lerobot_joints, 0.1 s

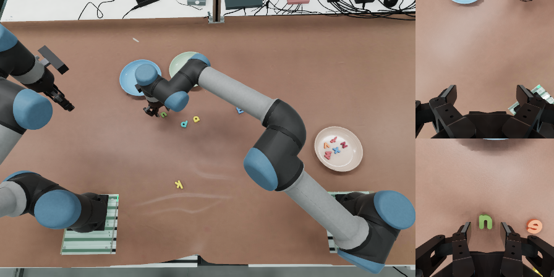R joints -128 -22 31 -99 -90 17, 433 257 45, 0 0 -100, 58 -82 0, 43. L joints -205 -116 116 -90 -89 18, 337 522 332, 0 2 -100, -68 -73 -2, 85. Camera -50 36 1046, 33 2 -94, 0 -100 -2
{"right_j1.pos": -127.7, "right_j2.pos": -21.6, "right_j3.pos": 30.7, "right_j4.pos": -99.2, "right_j5.pos": -90.2, "right_j6.pos": 17.1, "right_grip.pos": 50, "left_j1.pos": -204.7, "left_j2.pos": -115.5, "left_j3.pos": 115.6, "left_j4.pos": -89.6, "left_j5.pos": -88.8, "left_j6.pos": 18.1, "left_grip.pos": 100}

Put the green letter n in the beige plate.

{"right_j1.pos": -127.7, "right_j2.pos": -21.2, "right_j3.pos": 32.3, "right_j4.pos": -101.2, "right_j5.pos": -90.1, "right_j6.pos": 17.2, "right_grip.pos": 51, "left_j1.pos": -204.7, "left_j2.pos": -115.5, "left_j3.pos": 115.6, "left_j4.pos": -89.6, "left_j5.pos": -88.8, "left_j6.pos": 18.1, "left_grip.pos": 100}
